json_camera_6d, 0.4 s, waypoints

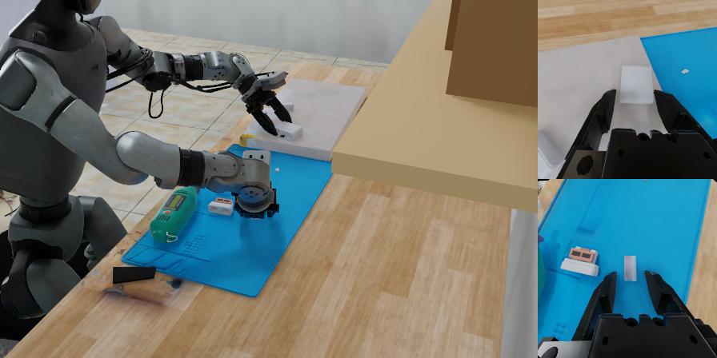R -22 63 1131, 2 36 93, 100 5 -5, 39. L 27 -117 1377, 61 79 -7, -58 40 -71, 54. Camera 648, 0 -86 -51
{"right": {"position": [-0.022, 0.063, 1.131], "rotation": [0.065, -0.930, 0.363, 0.998, 0.052, -0.046], "gripper": 0.039}, "left": {"position": [0.027, -0.117, 1.377], "rotation": [0.530, -0.474, -0.703, -0.584, 0.397, -0.708], "gripper": 0.054}}

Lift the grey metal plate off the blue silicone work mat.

{"right": {"position": [-0.022, 0.069, 1.132], "rotation": [0.065, -0.931, 0.359, 0.997, 0.051, -0.050], "gripper": 0.007}, "left": {"position": [0.018, -0.130, 1.350], "rotation": [0.506, -0.464, -0.727, -0.631, 0.376, -0.679], "gripper": 0.055}}
